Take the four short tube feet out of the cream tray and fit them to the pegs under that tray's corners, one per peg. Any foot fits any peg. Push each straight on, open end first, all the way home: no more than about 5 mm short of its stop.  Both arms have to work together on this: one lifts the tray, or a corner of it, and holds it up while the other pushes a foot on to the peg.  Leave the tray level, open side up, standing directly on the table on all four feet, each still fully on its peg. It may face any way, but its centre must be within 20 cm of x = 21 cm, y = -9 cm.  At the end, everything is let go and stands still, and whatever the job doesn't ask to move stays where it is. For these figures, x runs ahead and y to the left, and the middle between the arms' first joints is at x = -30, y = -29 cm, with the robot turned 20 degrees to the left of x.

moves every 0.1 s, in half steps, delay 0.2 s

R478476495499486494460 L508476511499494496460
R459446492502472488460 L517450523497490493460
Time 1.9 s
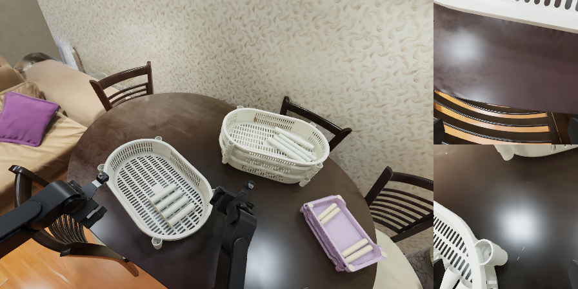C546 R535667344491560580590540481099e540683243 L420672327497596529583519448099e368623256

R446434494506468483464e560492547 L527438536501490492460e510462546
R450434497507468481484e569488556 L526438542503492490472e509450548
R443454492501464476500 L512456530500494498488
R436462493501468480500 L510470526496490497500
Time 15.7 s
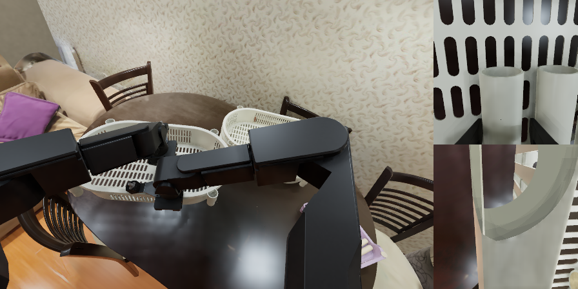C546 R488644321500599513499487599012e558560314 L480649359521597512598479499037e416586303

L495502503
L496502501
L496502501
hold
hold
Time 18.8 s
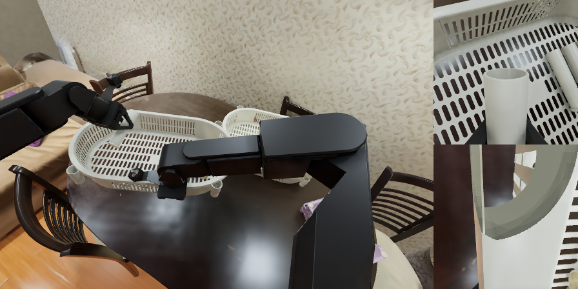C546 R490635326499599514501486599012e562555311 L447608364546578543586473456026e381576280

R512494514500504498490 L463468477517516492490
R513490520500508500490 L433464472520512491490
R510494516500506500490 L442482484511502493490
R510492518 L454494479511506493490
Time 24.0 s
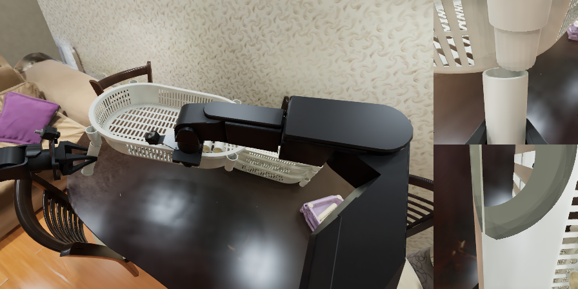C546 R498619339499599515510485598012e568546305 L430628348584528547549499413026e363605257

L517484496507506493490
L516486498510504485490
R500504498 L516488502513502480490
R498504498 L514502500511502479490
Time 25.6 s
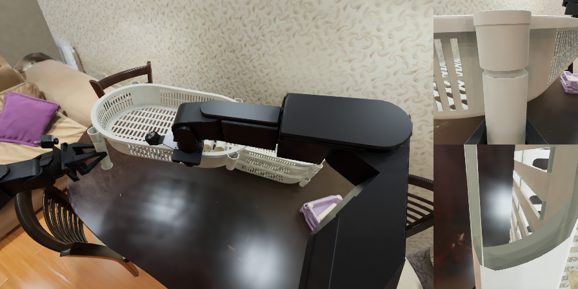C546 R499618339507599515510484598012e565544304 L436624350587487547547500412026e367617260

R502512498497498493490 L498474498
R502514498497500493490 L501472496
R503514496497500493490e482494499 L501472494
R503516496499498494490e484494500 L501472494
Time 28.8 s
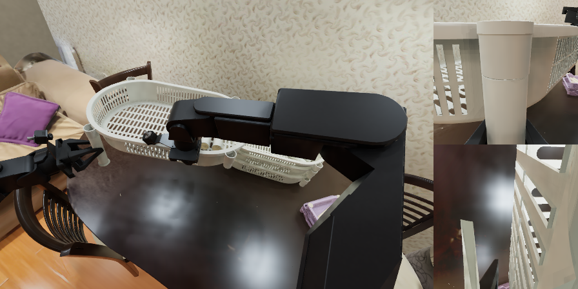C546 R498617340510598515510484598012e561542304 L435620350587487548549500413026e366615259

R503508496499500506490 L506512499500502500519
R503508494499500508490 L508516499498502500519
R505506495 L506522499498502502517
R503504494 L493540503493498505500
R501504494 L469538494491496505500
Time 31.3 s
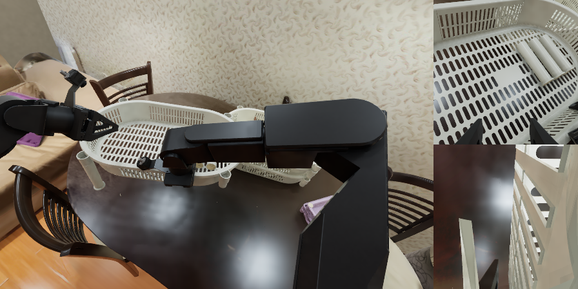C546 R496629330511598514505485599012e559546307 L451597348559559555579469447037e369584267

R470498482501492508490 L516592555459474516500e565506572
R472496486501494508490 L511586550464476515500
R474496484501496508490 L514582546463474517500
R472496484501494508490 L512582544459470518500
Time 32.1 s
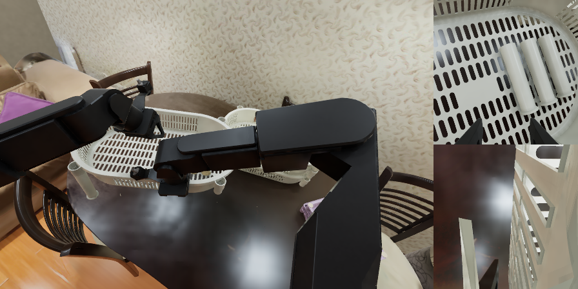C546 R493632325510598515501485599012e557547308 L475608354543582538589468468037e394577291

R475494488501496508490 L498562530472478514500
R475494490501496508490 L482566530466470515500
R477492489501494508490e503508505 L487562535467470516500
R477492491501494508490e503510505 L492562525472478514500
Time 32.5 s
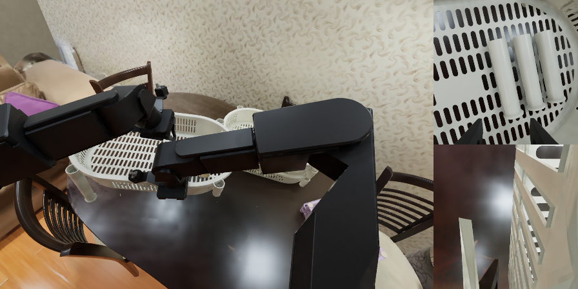C546 R493634324510598515501485599012e556547309 L483611355534590526593470479037e406573297

R477492489499496510490 L476564527476478513500
R479488493501498508490 L464564529478476511500
R478488495501498508490 L460560529480476509500e522496505
R477488493501496508490 L466558524482478510500e523494505
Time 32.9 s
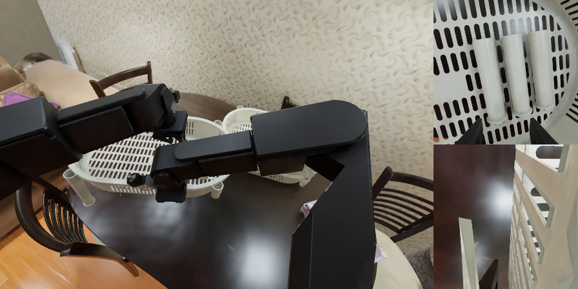C546 R492635323510598515500485599012e555549309 L489614355528594516596474487037e417569300

R477490493501496508490 L460552529486478514500
R477490491501496508490 L466554527484480512500
R479490493501496508490 L462556527484480512500
R478488495501496510490 L460550527487480508500
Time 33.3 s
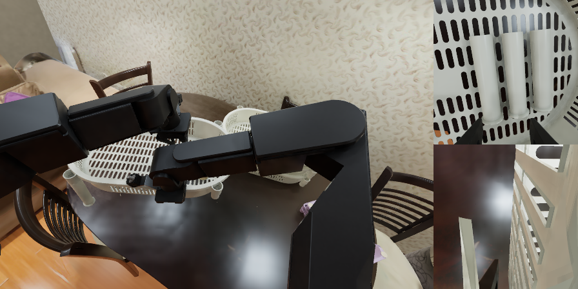C546 R492635322511598515500485599012e555549310 L491616354526596512596475490037e421567301

R478486495501496510490 L454544526489480507500
R480486495501496508490 L452544527489482507500
R480486497501496508490 L454542526491482507500
R486490498499498506490 L452544527491480507500
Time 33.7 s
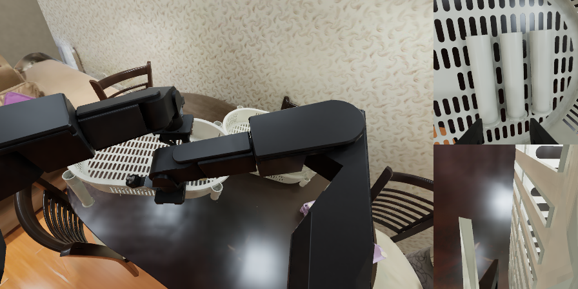C546 R491635322510598515499485599012e555549310 L492617354525596510597476491037e423567301

R492494499 L454544524491482507500
R496496499 L465534519493488503500
L478528511496492501500
L483520506496494501500
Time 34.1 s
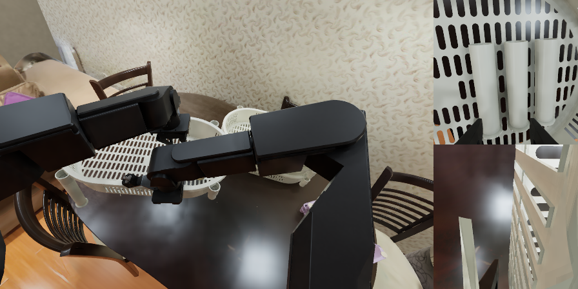C546 R489634321507599515498485599012e555549310 L489619357522597510597478497037e423567301

L487508504
L493502503
hold
hold
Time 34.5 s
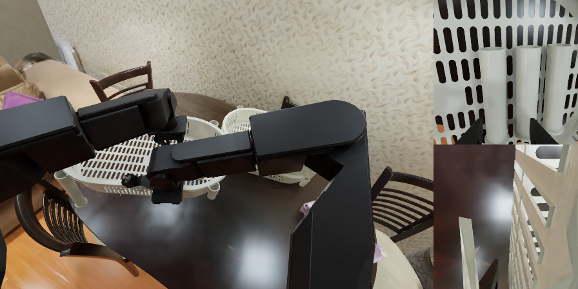C546 R489634321507599515498485599012e555549310 L487622357521597508598479500037e423569302

hold
L496526501500498502500
L495548503
L496542497
L499536496497500504500
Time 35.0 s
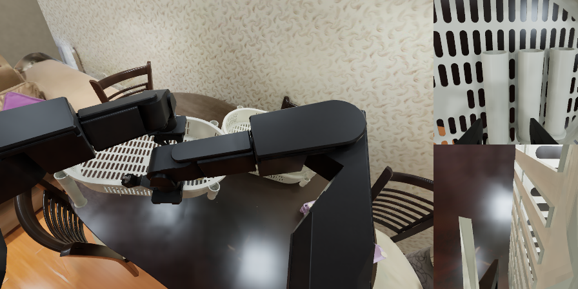C546 R489634321507599515498485599012e555549310 L486624358521597509598479500037e423570302

L502526500
L504530499
L507524497
L508518497
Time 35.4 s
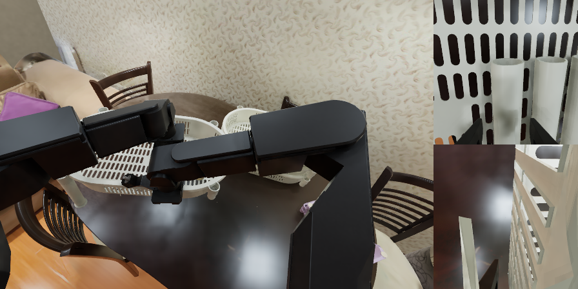C546 R489634321507599515498485599012e555549310 L485632359519598509598481502037e423574303

L510512501
L510516499
L510518499
L512514498
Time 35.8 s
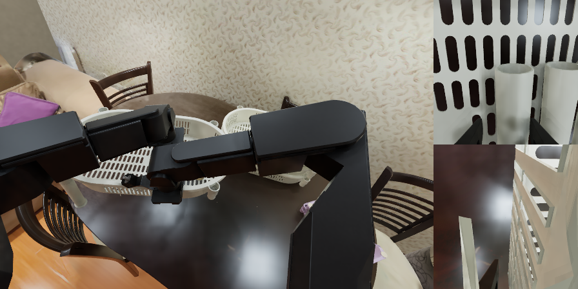C546 R489634321507599515498485599012e555549310 L485635359519598509598481502037e423577304

L514514498
L514514498
L515510496
L513506496
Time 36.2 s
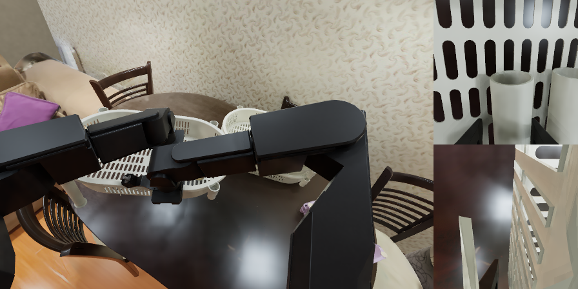C546 R489634321507599515498485599012e555549310 L485638359519598509598481503037e423578304

L512502498
L512502498
L510502497
L509502495
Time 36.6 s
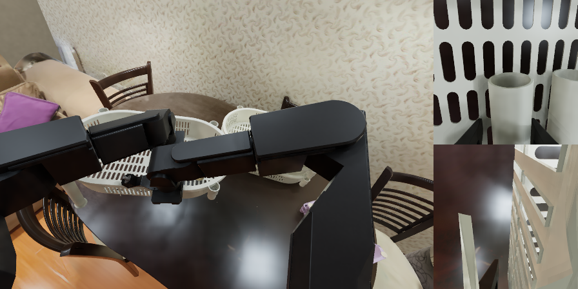C546 R489634321507599515498485599012e555549310 L485638359519598509598481502037e423579304

L505502497
L505502497
L505502497
L505502497
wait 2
L502500498498500500463
L500500500498500500463
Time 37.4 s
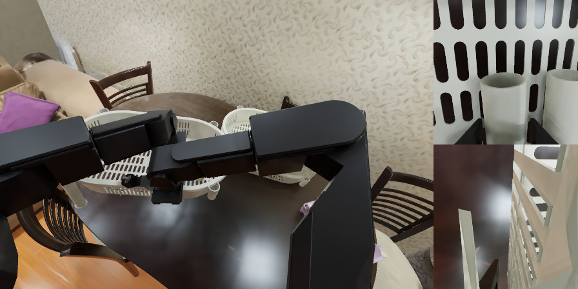C546 R489634321507599515498485599012e555549310 L486639359519598508598481502037e424579304

L500498500500500500474
L495498503500498500474
L496498501500498500474
R508496499502498500490 L484470502507504497490
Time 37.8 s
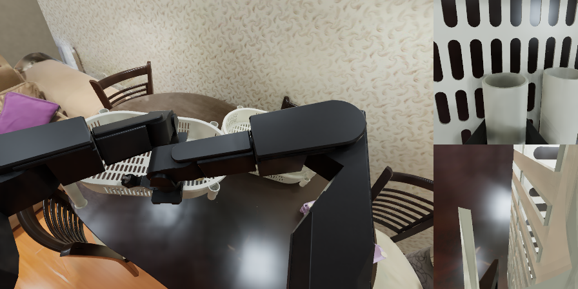C546 R489634321507599515498485599012e555549310 L487639359519598508598481501026e423579304

R514494500502496500490 L472444500511512492490
R522492501 L460426498514512488490
R526488504502498500490 L453412503520514487490
R525486506 L458416498520518487490
R523486505504498499490 L458430494518516488490
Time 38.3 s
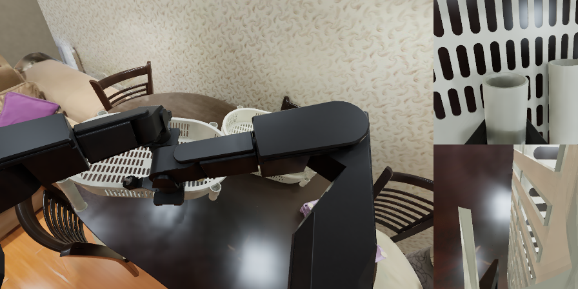C546 R491634320506599514495486599012e557549309 L480631359526596513597475492026e414577301

R525486506504496499490 L452430497520516489490
R525486506 L450428499520518487490
R527486506502500498490 L450428499520516487490
R527488506502498498490 L446430498520514489490
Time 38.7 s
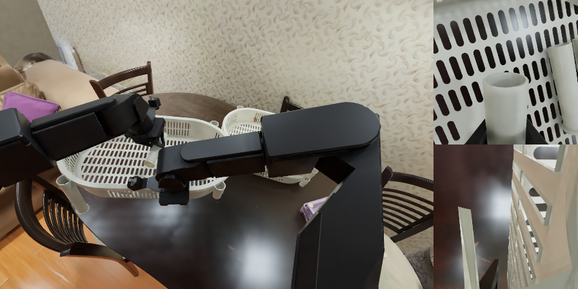C546 R493633320505599514492486599012e560548308 L473622358534592518593470479026e403575296

R528488504 L446430496520516489490
R529488506504498499490 L444428496520514489490
R531486506 L437430499520512489490
R534488505502498498490 L438430497520514489490
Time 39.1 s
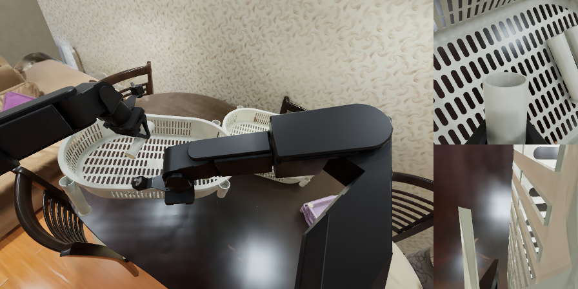C546 R496631320505599514490486599012e564548307 L463613358544587523587465464026e391574288

R534488505502496498490 L436432499520512489490
R534486505 L429434500520510487490
R536486503504498499490 L421438503520508487490
R536486503504496499490 L419444505518506486490
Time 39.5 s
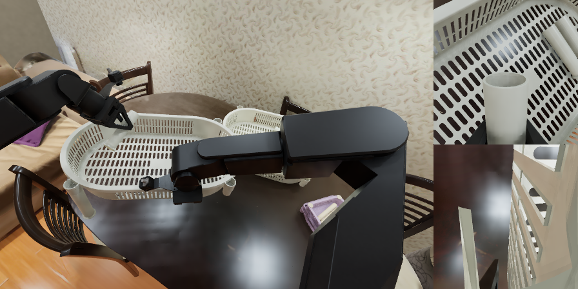C546 R500629320504599515487486598012e568547305 L453603356553581526578465449026e382575281

R542484504502496498490 L419454503518508486490
R544482504502494498490 L417464500520510485490
R544482506 L419476501516506486490
R550480505504496499490 L417496500518506484490e469520463
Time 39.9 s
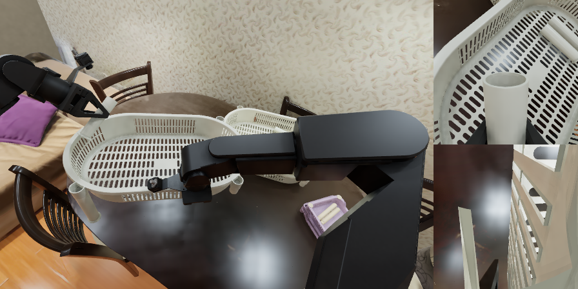C546 R505627319503599515482486597012e574546303 L440594355562572530569467436026e374576273

R558478502503490496490 L423508499525512483490e471530466
R544482502e544502476 L439516501514504490490
R538484505504498499490e539504479 L457536506512500490490
R538484501502494500490 L478544501522510489490
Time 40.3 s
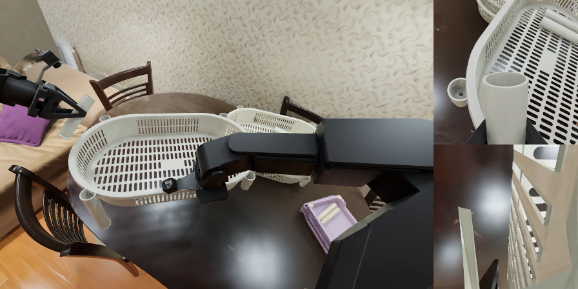C546 R515624319504599516476486596012e583546298 L426596354572561533559470425026e369582268

R536484503502496502490 L480552499514510490490
R531480506506498503490 L477560505509504491490
R528480504506496501490 L489550508520506491490
R530480502504496501490 L499560506518510490490
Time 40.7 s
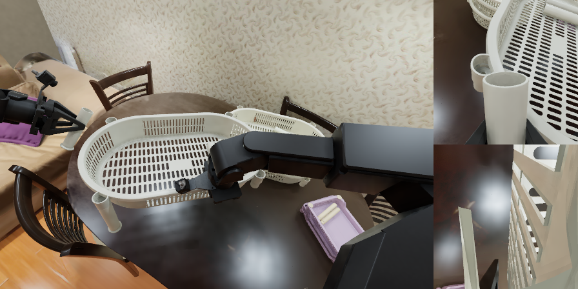C546 R520623319504599515472486595012e589547295 L426605354578553532550476417026e368589267

R530480502504496501490 L507568509514510490490
R528482504504496501490 L520560513516512490490
R527482506 L527554512518512490490
R520486505 L512528512509504493490
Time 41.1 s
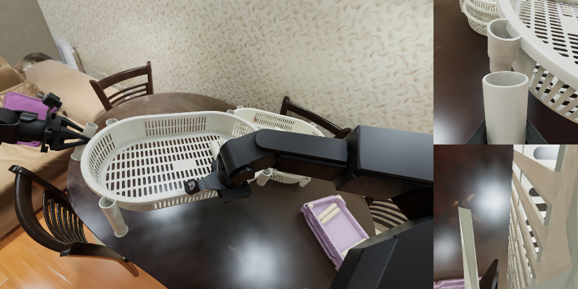C546 R525620319503599516467486593012e593548292 L428620354584544530540487409026e369599269

R518486505504500501490 L512520512507504491490
R520488505 L517516510515506494490
R519486507504500501490 L524522514511506492490
R519486509 L523522507507506493490
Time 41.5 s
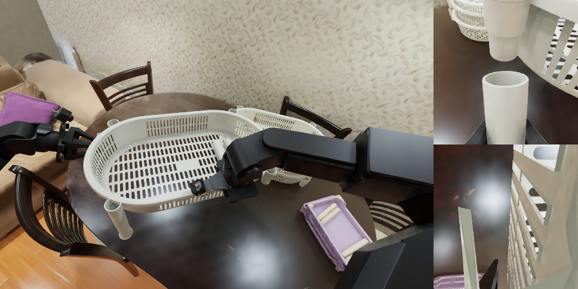C546 R528619318503599516465486593012e596548290 L432627355587539529534494406026e373606272

R515488508504500501490 L510508512507502495490
R515490508 L509494509507500495490
R513488510 L509492509505500495490
R513488510 L513492506505502497490
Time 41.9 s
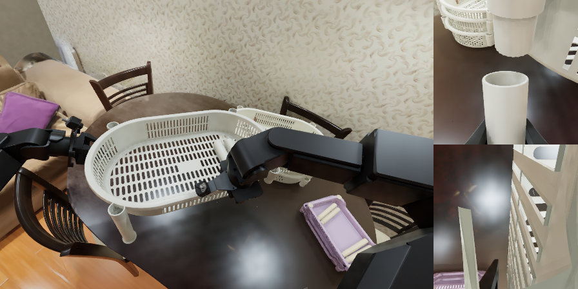C546 R529619318503599516463486592012e597548288 L436631356590536527529497405026e376611274

R513488510 L515492506
R513488508504502501490 L513490506505500497490
R513488508 L514490502507502497490
R513490510 L514490502505502497490
